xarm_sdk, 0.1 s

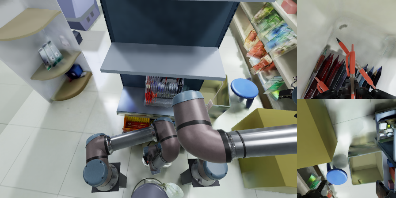R 243 -661 432, 43 -21 -88, 42 91 -1, 87. L 190 -38 -480, -12 14 -98, -95 -32 7, 8. Camera -102 23 998, 57 -1 -82, -4 -100 -2
right.set_servo_cartesian([243.0, -660.5, 432.1, -179.2, 28.4, 155.8])
right.set_gripper_position(848)
left.set_servo_cartesian([190.1, -38.2, -480.5, 176.0, 9.6, -72.2])
left.set_gripper_position(78)

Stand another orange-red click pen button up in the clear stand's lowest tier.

right.set_servo_cartesian([243.0, -660.5, 432.2, -179.2, 28.4, 155.8])
right.set_gripper_position(849)
left.set_servo_cartesian([189.7, -36.5, -373.9, 176.0, 9.7, -72.1])
left.set_gripper_position(2)
